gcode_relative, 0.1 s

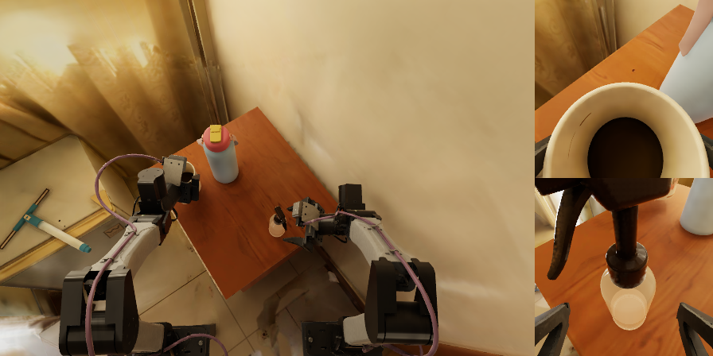R 292 -99 93, 14 87 -48, 98 -18 -4, 83. L 443 207 101, 78 -16 -60, -20 -98 0, 81. Camera 78 -18 927, 39 -2 -92, -3 -100 2

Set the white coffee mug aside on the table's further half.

T1 G91 G1 X0.8 Y6.1 Z-6.2 A1.8 B0.2 C1.3 S82.4
T2 G91 G1 X-0.8 Y0.0 Z-6.4 A0.0 B0.2 C0.0 S40.2
